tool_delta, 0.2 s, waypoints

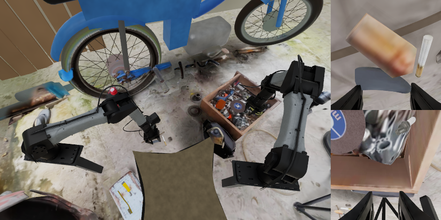R 484 822 450, -21 96 -16, 63 1 -78, 30. L -97 996 326, 33 89 -30, 94 -28 21, 55. Camera 1030, -3 87 50, 100 3 0

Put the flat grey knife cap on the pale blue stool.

R500500500500501501499 L479542465496504506495
